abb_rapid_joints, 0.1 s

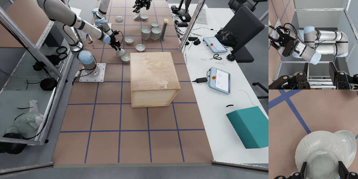R joints 133 -93 143 -148 -122 -15, 265 -132 99, 43 -30 -85, 71 -46 52, 56. L joints -76 -119 -75 -165 51 89, 440 171 362, -60 -80 -3, -2 -2 100, 39. Camera 415 -1128 997, 2 48 -88, 100 -1 2
T_ROB_R: MoveAbsJ [133.1,-93.0,143.2,-147.6,-121.7,-15.0], vmax, fine, tool0;
T_ROB_R: g_MoveTo 56.4;
T_ROB_L: MoveAbsJ [-76.0,-118.9,-75.3,-164.7,51.2,89.4], vmax, fine, tool0;
T_ROB_L: g_MoveTo 39.3;

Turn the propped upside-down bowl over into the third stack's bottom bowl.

T_ROB_R: MoveAbsJ [130.8,-103.0,142.9,-155.6,-113.2,-29.3], vmax, fine, tool0;
T_ROB_R: g_MoveTo 16.6;
T_ROB_L: g_MoveTo 39.5;
